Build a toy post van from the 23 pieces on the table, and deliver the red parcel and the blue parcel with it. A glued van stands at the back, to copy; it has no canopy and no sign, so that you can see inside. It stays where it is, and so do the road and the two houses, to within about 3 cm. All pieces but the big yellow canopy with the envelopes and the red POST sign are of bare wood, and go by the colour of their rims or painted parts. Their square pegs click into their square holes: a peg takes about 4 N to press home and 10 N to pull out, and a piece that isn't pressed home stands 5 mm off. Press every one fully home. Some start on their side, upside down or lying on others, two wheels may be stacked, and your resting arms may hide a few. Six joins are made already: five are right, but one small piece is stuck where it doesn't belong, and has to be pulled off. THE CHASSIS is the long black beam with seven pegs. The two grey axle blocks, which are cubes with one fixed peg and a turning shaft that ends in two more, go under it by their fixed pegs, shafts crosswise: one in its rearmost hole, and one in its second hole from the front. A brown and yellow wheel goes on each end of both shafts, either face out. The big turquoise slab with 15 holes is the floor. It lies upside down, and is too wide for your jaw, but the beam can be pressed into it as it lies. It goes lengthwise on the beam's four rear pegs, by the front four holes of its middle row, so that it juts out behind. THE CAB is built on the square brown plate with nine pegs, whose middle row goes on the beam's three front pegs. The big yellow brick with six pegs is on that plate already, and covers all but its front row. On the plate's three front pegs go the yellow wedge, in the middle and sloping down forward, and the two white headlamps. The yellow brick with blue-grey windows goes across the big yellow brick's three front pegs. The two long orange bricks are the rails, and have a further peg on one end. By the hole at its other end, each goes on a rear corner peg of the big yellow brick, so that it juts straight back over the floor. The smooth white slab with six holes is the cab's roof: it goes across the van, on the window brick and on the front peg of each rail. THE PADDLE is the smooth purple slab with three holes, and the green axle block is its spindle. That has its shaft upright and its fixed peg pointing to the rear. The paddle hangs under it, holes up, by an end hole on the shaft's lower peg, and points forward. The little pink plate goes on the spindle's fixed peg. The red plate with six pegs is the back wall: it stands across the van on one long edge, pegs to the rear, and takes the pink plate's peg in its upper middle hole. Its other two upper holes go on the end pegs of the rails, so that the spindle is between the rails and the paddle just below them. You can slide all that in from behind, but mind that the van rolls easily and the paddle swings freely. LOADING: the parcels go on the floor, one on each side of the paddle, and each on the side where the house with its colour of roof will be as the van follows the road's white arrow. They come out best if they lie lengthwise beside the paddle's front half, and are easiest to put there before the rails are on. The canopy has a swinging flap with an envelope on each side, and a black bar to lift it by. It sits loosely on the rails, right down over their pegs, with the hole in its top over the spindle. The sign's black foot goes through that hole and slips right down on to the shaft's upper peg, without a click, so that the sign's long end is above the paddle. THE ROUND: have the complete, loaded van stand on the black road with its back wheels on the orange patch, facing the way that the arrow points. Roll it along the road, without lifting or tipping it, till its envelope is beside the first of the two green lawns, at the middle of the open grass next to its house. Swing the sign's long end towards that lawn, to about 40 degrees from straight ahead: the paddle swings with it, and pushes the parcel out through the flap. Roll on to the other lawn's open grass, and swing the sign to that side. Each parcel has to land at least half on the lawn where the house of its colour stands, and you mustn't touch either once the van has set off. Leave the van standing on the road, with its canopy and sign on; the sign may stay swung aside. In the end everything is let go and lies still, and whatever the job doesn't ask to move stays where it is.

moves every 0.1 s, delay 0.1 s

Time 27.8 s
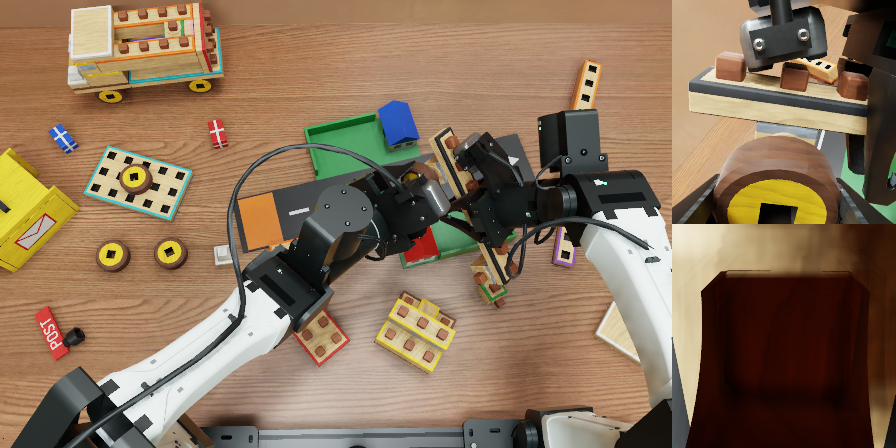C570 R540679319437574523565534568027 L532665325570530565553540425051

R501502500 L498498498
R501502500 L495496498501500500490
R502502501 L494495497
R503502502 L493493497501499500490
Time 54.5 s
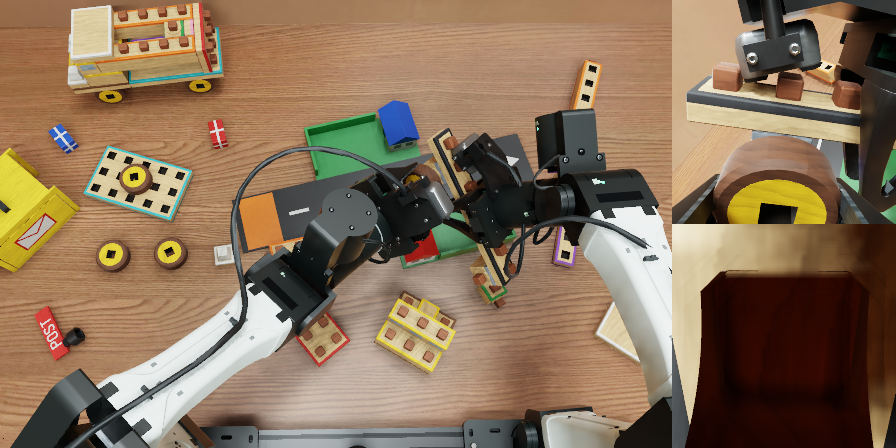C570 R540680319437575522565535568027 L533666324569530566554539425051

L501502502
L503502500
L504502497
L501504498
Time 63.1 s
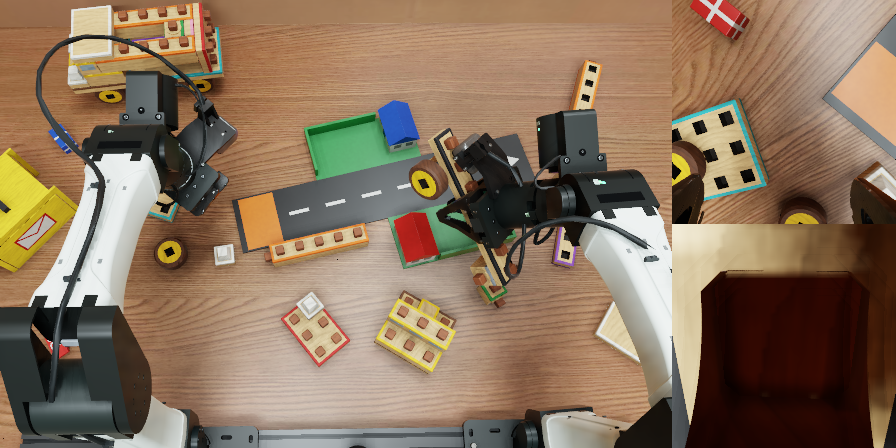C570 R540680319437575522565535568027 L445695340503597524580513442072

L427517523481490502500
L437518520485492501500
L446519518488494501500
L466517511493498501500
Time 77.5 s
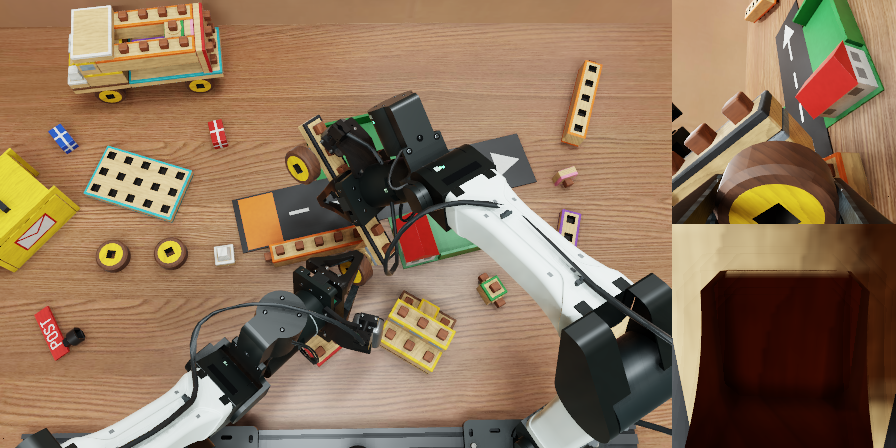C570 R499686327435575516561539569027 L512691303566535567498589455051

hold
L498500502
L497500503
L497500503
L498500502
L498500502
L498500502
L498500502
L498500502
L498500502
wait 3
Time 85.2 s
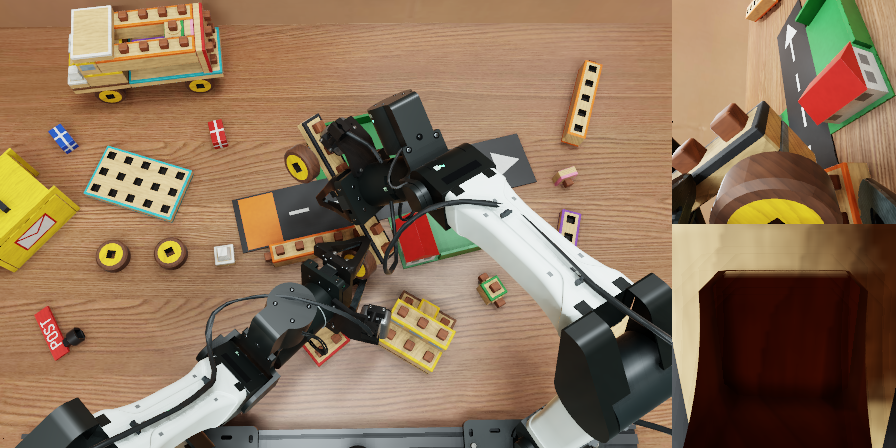C570 R499685327434574515561540569027 L514692305565535567499589455080

R503503501 L485494485
R506504505502501497490 L482497482
R508505507502502496490 L477507484497498503500
R507505506503502496490 L475512487495496504500
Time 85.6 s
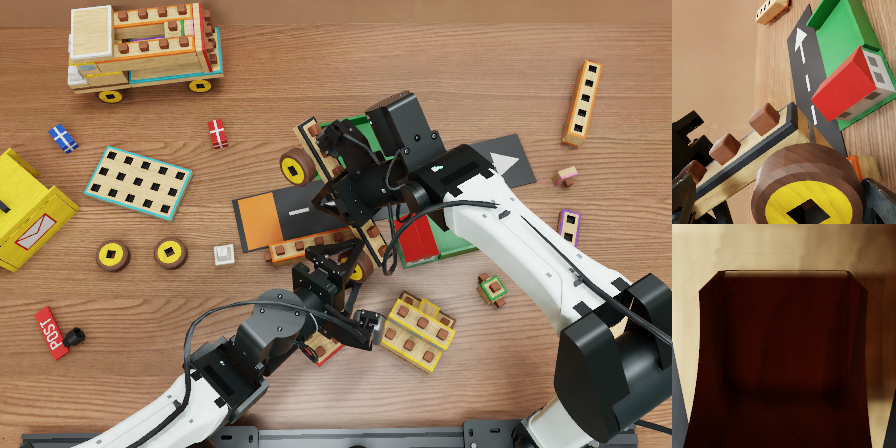C570 R497685326432573512558542570027 L511686302566533567500590456080

R506505506503502496490 L463519495489490509500
R505504504502502497490 L450526503483484513500
R504503502 L439522513479477514495
R503502501 L435511520478473513494
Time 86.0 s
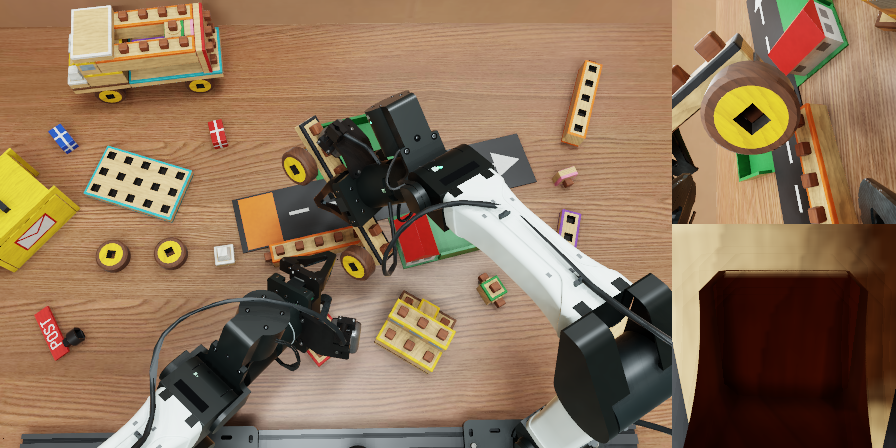C570 R499686327435574515560538570027 L497693301551555566494579439079

R502501500 L428512522474471513500
L425517521471470513500
L425520519467470510500
L425522517465471508500
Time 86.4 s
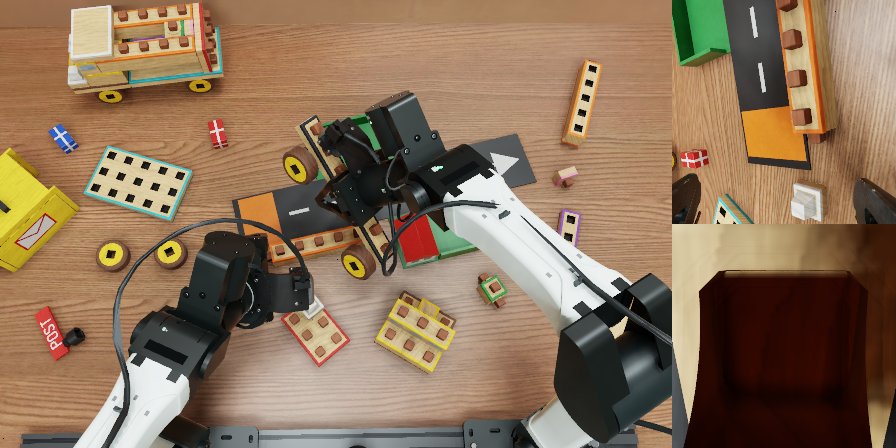C570 R499686327435575515561538570027 L471697308516583554510553416075

L426522517465471503500
L427523515464471501500
L435525512467475498500
L443526511471478496500
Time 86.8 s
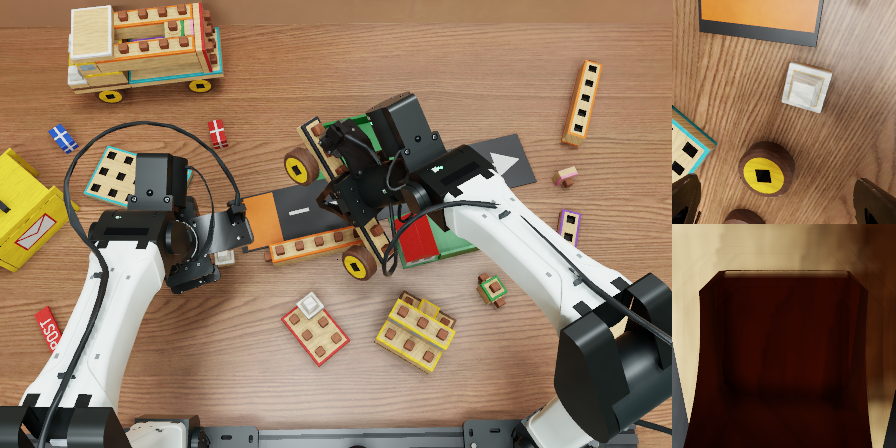C570 R499686327436575515561538569027 L446703316499598517540516410075

L464526504481486497500
L482525499490492497500
L496517492494497498500
L499511492496499498500
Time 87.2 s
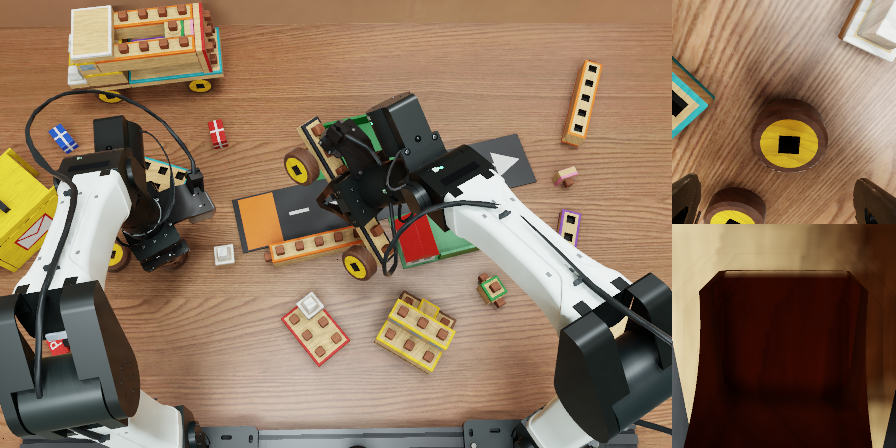C570 R499686327436575515561538569027 L437709319500600503551503414075

L499509492497499498500
L499508492497499498500
L500509492497499499500
L500508493497499499500
L500508492497499499500
L500508492497500499500
L501507493497500499500
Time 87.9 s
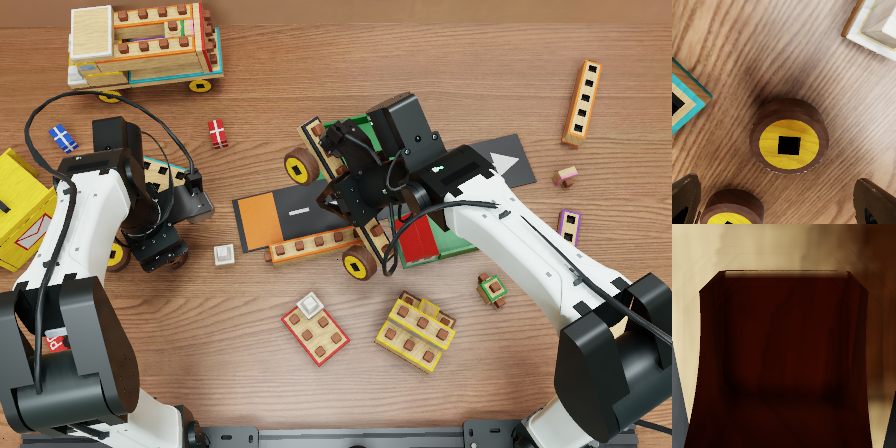C570 R499686327436575515561538569027 L436709318500600502552502415075

L502506494
L501503496
L501501497
hold
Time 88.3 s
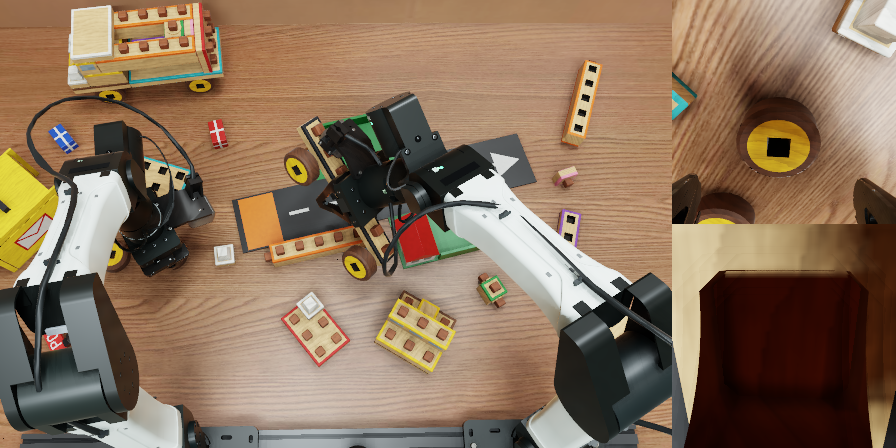C570 R499686327436575515561538569027 L436711317501600500552500415075

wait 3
L500508500
L500514500500500499500
L500514500
L500514500
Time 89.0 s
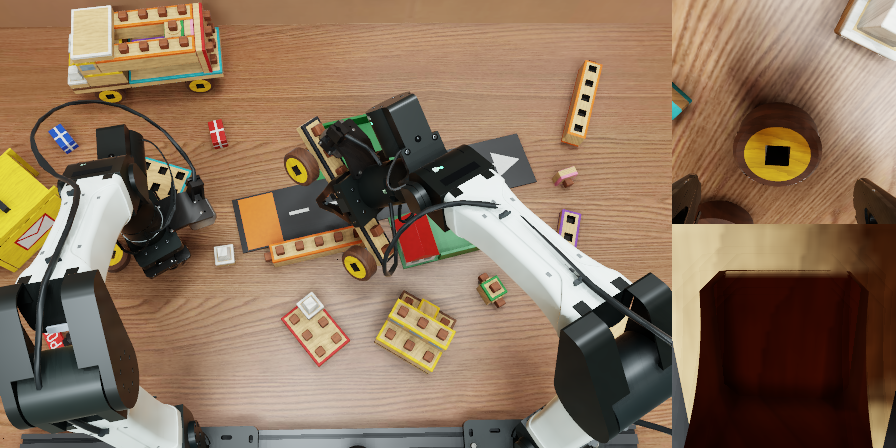C570 R499686327435575515561538569027 L437714316501600500552499415075

L500512502501501499500
L500512502
L499511501
L499509502
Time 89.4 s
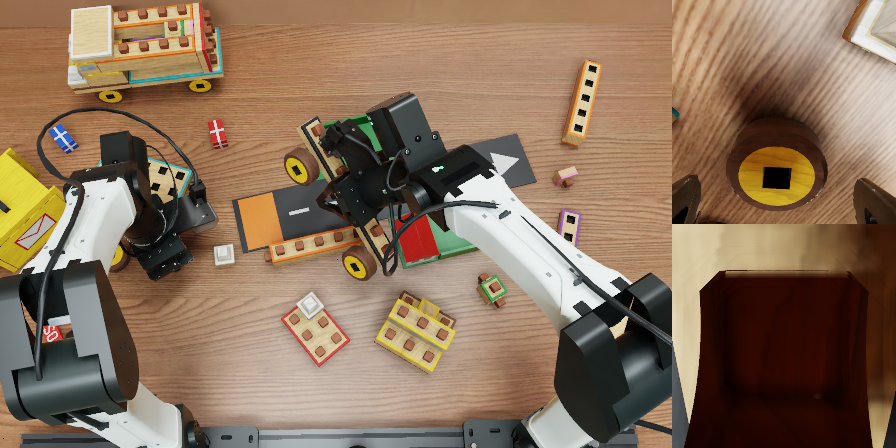C570 R499686327435575515561538569027 L437718317502600501552500415075

L499509501
L500509501
L500510500
L500507500
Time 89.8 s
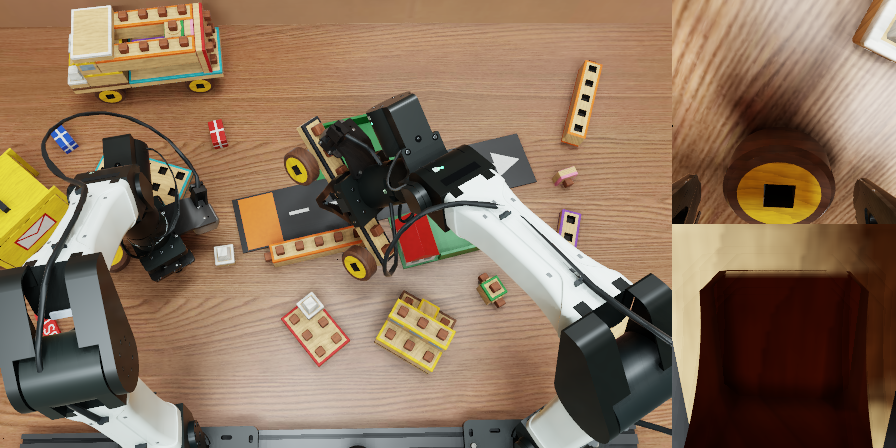C570 R499686327435575515561538570027 L437720317502600501552500415075

L500504500
L499502501
L499501501
L500501501
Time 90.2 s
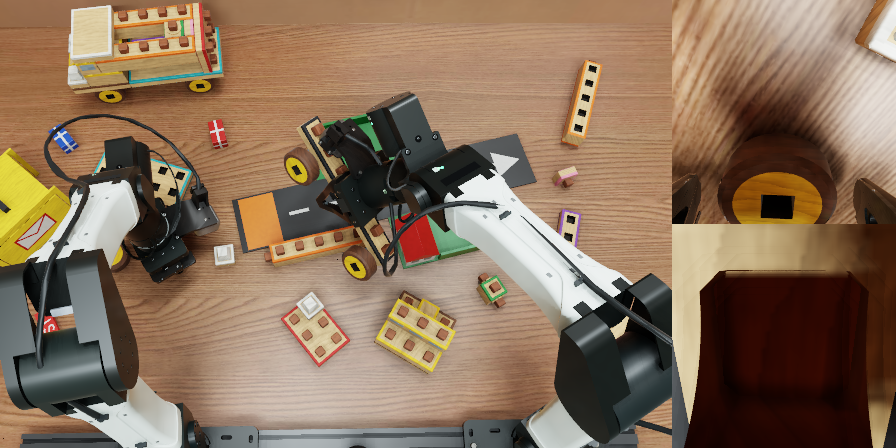C570 R499686327435575515561538570027 L437721317502600501552499415075

hold
L500501501501500500460
L500500500501500500460
L500500499500500500460
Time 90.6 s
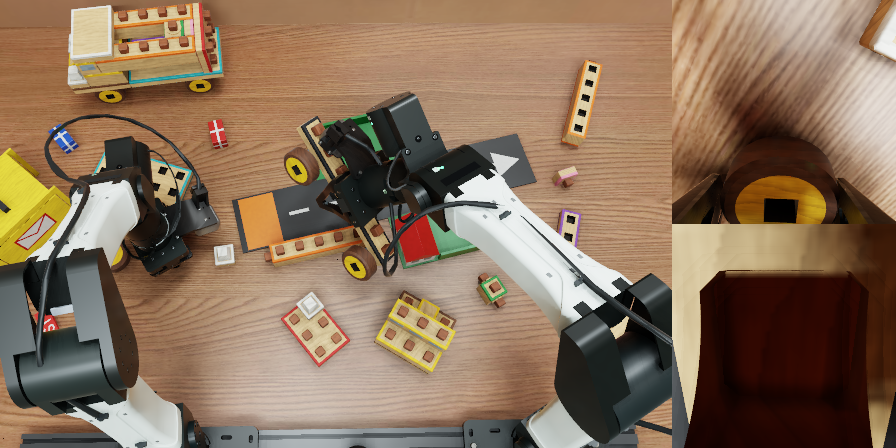C570 R499686327435575515561538570027 L437722318502600501552500414051

L500499499500500500460
L500499500500500500460
L500499500500500500460
hold
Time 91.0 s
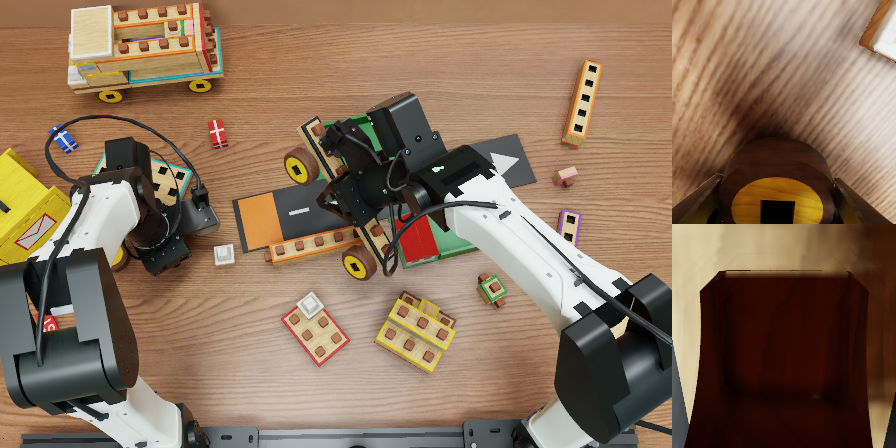C570 R499686327435575515561538570027 L437722318502600501552500414051

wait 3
R500497497509494497490
R501494493519489494490
R502492487534482489490
R503492483545477484490
R504496481551475480490
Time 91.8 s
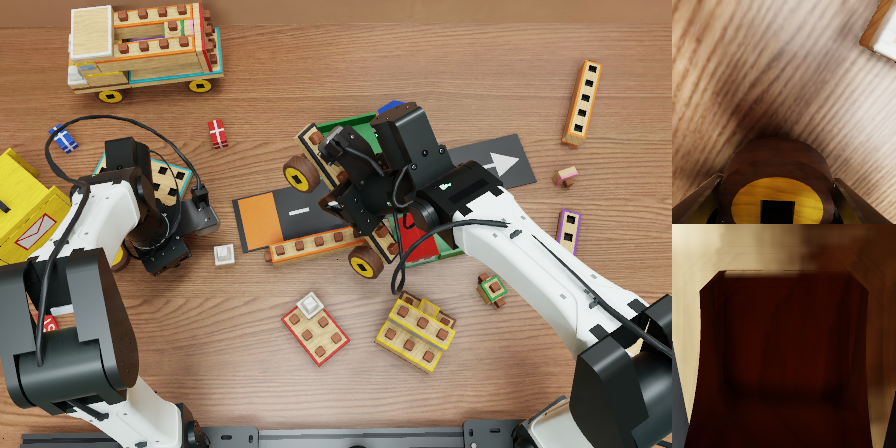C570 R499683323435572527551515585027 L437722318502600501552500414051

R507500483554475477490
R510505484555478474490
R511507484556481472490
R511509484556484470490 L500492500
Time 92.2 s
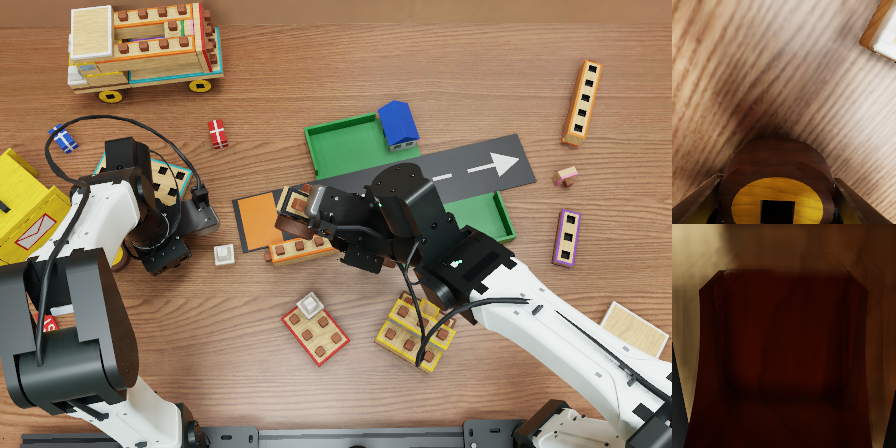C570 R500681315436559549526456586027 L437722318502600501552500414051

R512510485556487469490 L501484500
R514512486555492468490 L513469499502507500490
R515513486554496467490 L525455503507514501490
R516515487550501468490 L543445506512525501490
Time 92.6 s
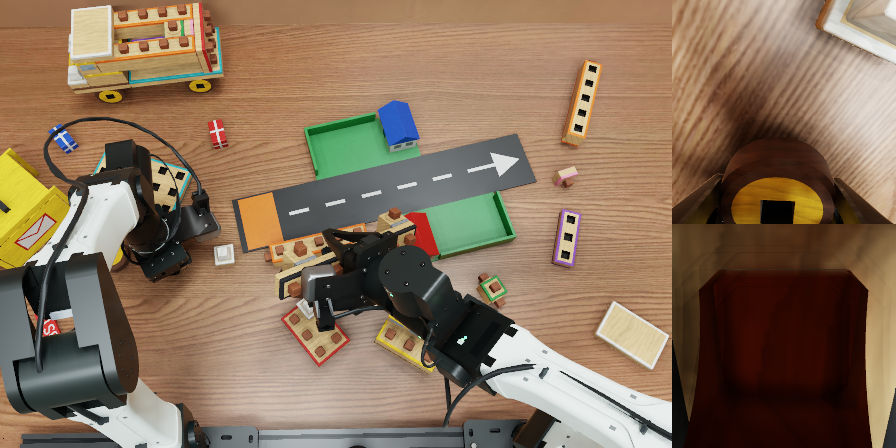C570 R500682307436536568500412547027 L439717313503600497548496412051

R516517488546505469490 L558443505514533500490
R516520491539509470490 L566445500513537499490
R516528492533512470490 L568446498513538498490
R516528495525512474490 L569445497513538497490
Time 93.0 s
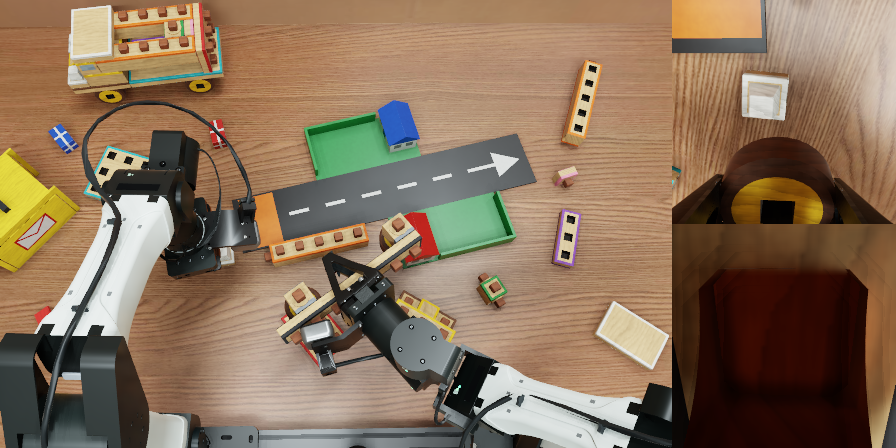C570 R501682301440511579484401502027 L460701311504600506512505401051

R515527498519512477490 L570445496512538497490
R512521501511510482490 L570445495512538496490
R509517503506508486490 L571445494512538496490
R507511503503506491490 L570445493512538495490
